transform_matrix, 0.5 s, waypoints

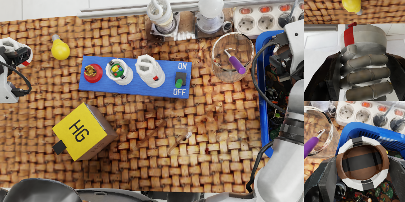R 349 -358 173, 55 16 -82, 30 -95 2, 58. L 352 242 220, 56 5 -83, -5 100 3, 52. Camera 145 -202 853, 15 19 -97, 4 -98 -18
right matrix: 0.779 0.300 0.550 0.349 0.255 -0.954 0.159 -0.358 0.572 0.016 -0.820 0.173; gripper: 0.058
left matrix: -0.829 -0.053 0.556 0.352 -0.028 0.998 0.054 0.242 -0.558 0.029 -0.829 0.220; gripper: 0.052

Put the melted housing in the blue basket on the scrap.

right matrix: 0.821 0.114 0.560 0.333 0.095 -0.994 0.062 -0.396 0.563 0.002 -0.826 0.115; gripper: 0.046
left matrix: -0.829 -0.054 0.556 0.352 -0.028 0.998 0.054 0.242 -0.558 0.029 -0.829 0.220; gripper: 0.040
